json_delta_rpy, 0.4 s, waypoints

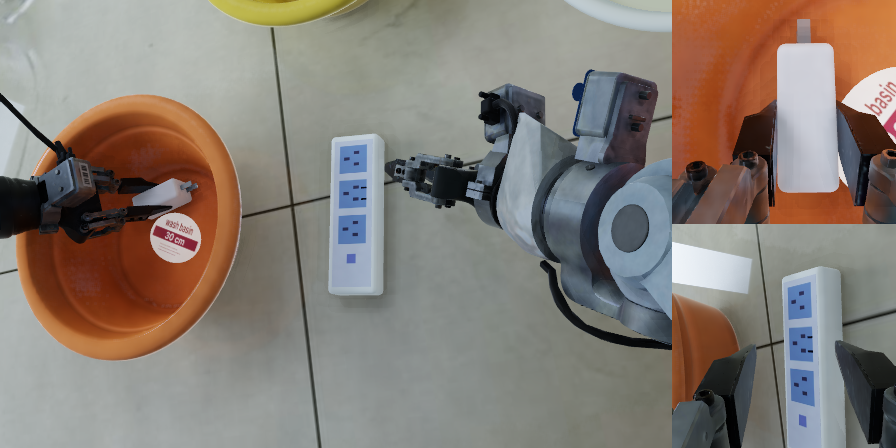R 455 -29 115, 30 74 -60, 4 -64 -77, 42. L 451 317 27, 22 -53 -82, -92 -38 0, 26. Camera 301 -201 716, 16 37 -92, 7 -93 -37

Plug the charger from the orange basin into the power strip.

{"right": {"position": {"x": -0.1, "y": 0.0, "z": -0.1}}, "left": {"position": {"x": -0.8, "y": -22.8, "z": 75.2}, "rotation": {"roll": 8.0, "pitch": -4.1, "yaw": -7.2}, "grip": 0.00}}
